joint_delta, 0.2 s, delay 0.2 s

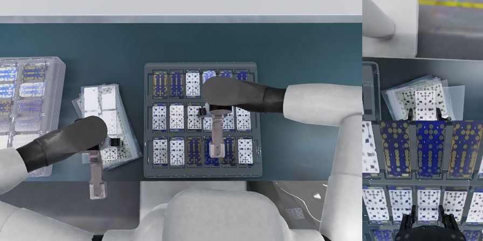R joints 80 19 -116 -89 -17 -14 60, 346 -42 31, 0 0 -100, -2 100 0, 46. L joints -87 71 128 -120 41 -23 -53, 249 282 44, 0 0 -100, -8 100 0, 49. Camera 131 55 1137, 18 0 -98, 0 -100 0

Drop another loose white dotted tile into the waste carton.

R499493491508501502490502 L500500500500500500500499
